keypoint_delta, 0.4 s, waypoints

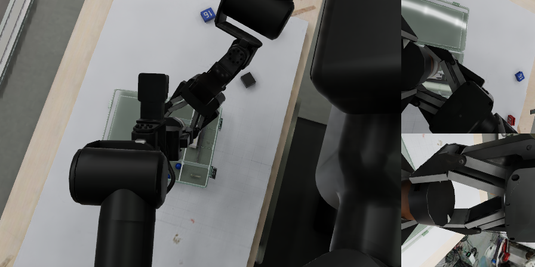R -57 944 231, -63 53 -57, -73 -16 66, 50. L -63 903 213, 12 91 40, 99 -10 -8, 59. Camera 1103, 0 97 23, 100 0 0

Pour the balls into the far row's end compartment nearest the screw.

R503504503486500515515506488 L500500500483501500521498498
